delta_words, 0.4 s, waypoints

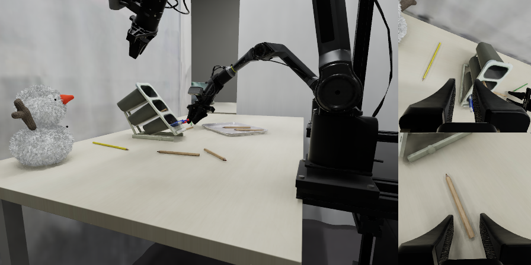R -31 144 1090, -52 72 -46, -67 0 74, 34. L -173 -99 714, -45 73 51, 23 -46 86, 24. Camera 181, 0 18 98, 100 0 0

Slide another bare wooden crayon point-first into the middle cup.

R down 29 away 3 tipaway 1 cw 1 close 1 L right 0 tipaway 0 open 1
